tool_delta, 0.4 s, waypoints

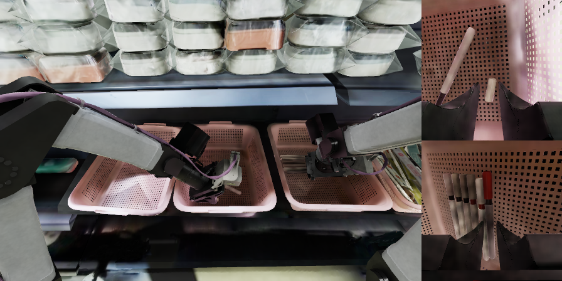R 318 519 450, 39 81 44, -2 48 -87, 17. L 7 520 356, 67 74 6, -8 15 -99, 26. Camera 532, -1 65 76, 100 1 0

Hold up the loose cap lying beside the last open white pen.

R502501491500500500499 L495503502499499499474
